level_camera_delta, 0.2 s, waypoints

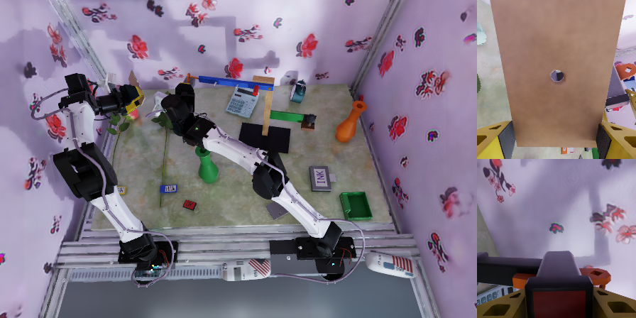R -202 666 672, -9 14 99, 19 -97 15, 38. L -368 677 654, 72 38 58, 54 -83 -12, 57. Camera 942, -2 86 51, 100 2 0

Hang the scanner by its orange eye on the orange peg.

R500494499501500501487 L500501499499499501489
